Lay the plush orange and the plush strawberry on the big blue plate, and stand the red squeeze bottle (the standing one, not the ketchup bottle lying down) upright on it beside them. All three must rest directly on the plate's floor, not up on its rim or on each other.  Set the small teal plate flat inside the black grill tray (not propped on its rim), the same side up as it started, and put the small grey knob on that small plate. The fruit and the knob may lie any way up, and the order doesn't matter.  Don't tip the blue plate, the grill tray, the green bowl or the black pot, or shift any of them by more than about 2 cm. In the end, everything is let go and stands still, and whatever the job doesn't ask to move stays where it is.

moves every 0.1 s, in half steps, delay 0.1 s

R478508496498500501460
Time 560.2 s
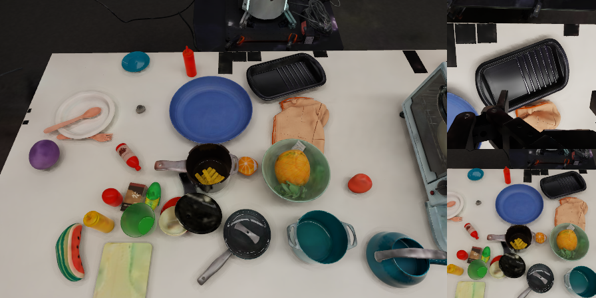C562 R542600410523597510597477498088e540503519

R454516490497502502460
R407530490499508506460
R367544493501512512460
R335558495506522520460
R322564497511532527462
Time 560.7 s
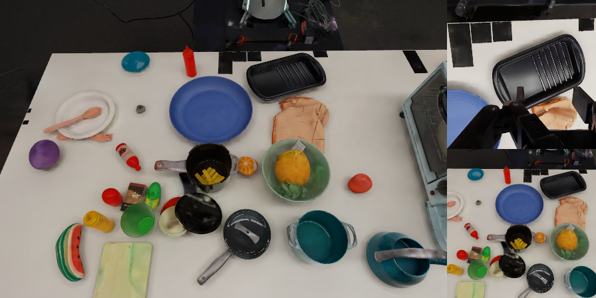C562 R533602409521597509598479494056e540503518

R316568496515540533472
R314566495517546537481
R313562491518550538491
R312562489520552540500
R309562489520554540500
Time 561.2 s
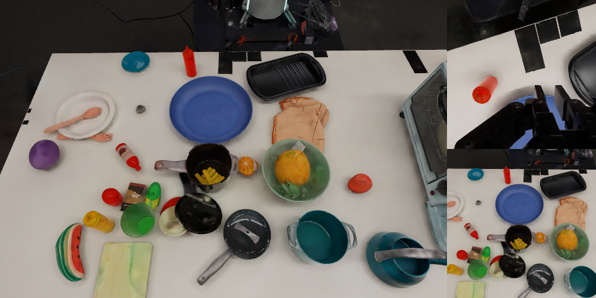C562 R496615411503599513594501467017e540501504

R308564487520554540500
R305564486520554540500
R302566486520554540500
R305566486520552540500
R307566485518552538500
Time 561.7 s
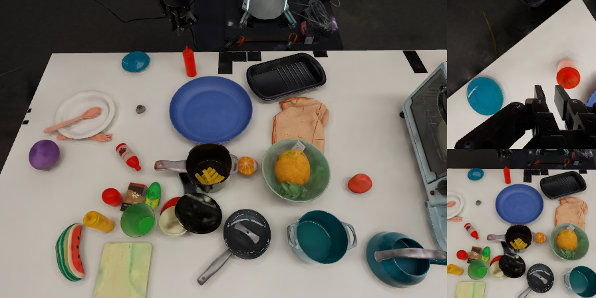C562 R463625413486596526575527439018e532502482

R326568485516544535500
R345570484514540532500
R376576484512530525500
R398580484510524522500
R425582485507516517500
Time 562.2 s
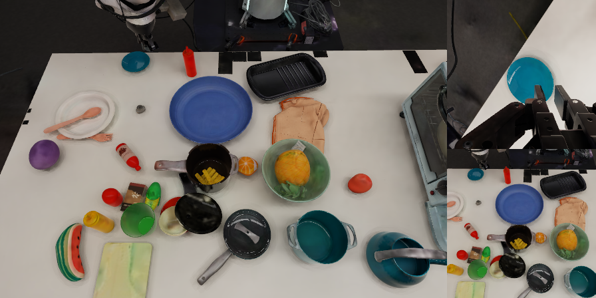C562 R437638413478590538551544426018e521511461

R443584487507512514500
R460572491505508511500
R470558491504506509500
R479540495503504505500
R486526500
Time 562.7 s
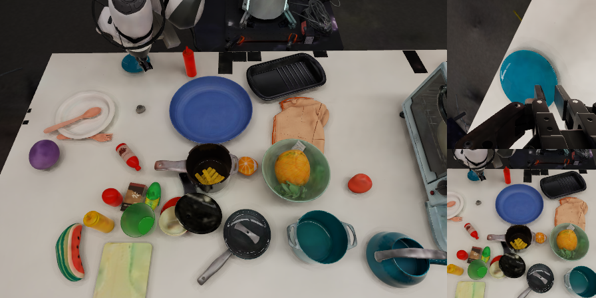C562 R432652412476587543544549425018e516520449

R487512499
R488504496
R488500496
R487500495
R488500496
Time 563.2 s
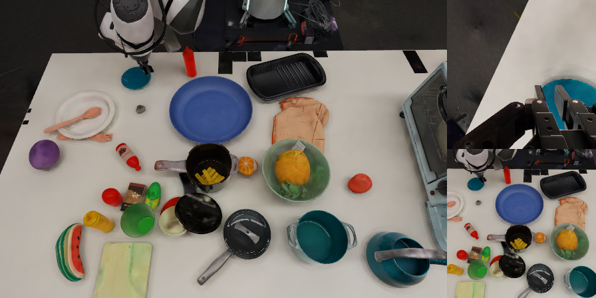C562 R432655413477587544544550425018e515522448

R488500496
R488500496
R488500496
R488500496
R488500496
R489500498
